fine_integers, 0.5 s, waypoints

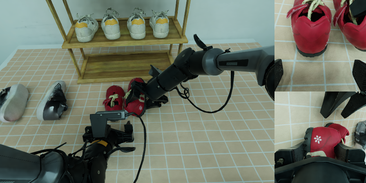R 351 -18 64, 3 64 -77, -8 77 64, 62. L 282 59 37, 83 -11 -55, -5 -99 13, 92. Camera 6 -25 496, 68 1 -73, -1 -100 -2
35127,-1762,6402,-970,29047,10513,6200,28157,5888,3667,26507,204,14166,9155

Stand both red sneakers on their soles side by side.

35491,-2892,4196,-593,29030,10527,8050,27871,6743,3534,27022,360,16517,9068
